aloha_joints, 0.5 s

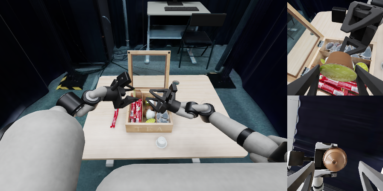R joints -11 30 -33 -85 93 38 -47, 500 32 203, 30 91 29, 23 22 -95, 66. L joints 6 63 -7 -132 21 9 -39, 488 101 225, 41 -80 -44, -91 -32 -26, 52. Torso joints 584. Base. Camera 64 62 653, 70 0 -72, -1 -100 0
[0.105, 1.100, -0.131, -2.306, 0.371, 0.164, -0.679, 0.57, -0.200, 0.516, -0.572, -1.489, 1.625, 0.657, -0.827, 0.73, 0.584, 0.000, 0.000, 0.000]

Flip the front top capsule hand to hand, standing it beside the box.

[0.101, 1.102, -0.138, -2.306, 0.374, 0.164, -0.676, 0.51, -0.203, 0.505, -0.585, -1.493, 1.623, 0.642, -0.784, 0.74, 0.584, 0.000, 0.000, 0.000]
